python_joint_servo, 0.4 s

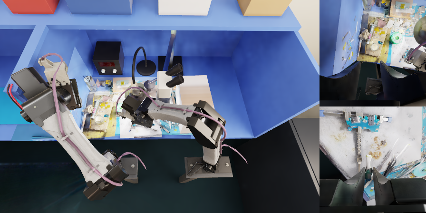R joints 59 108 76 -45 7 -17, 210 69 37, 22 14 -97, 95 -26 18, 16. L joints 41 62 86 -74 21 24, 201 342 296, 69 12 -71, 17 -99 0, 40. Camera -117 33 852, 46 -3 -89, -2 -100 2
right.servo_j([1.038, 1.889, 1.328, -0.778, 0.118, -0.294])
right.gripper.move(0.016)
left.servo_j([0.714, 1.090, 1.508, -1.293, 0.370, 0.414])
left.gripper.move(0.040)

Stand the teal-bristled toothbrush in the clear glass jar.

right.servo_j([1.117, 1.830, 1.304, -0.513, 0.156, -0.179])
right.gripper.move(0.000)
